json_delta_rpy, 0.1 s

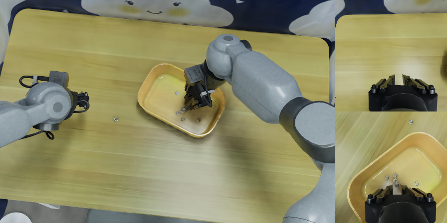R 534 -54 35, -14 24 -96, 87 50 0, 20. L 515 251 92, 43 0 -90, 0 -100 0, 21. Camera 114 -41 1333, 29 3 -96, 11 -99 0

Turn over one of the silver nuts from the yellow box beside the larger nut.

{"right": {"position": {"x": 0.3, "y": 0.6, "z": -1.4}}, "left": {"grip": 0.24}}
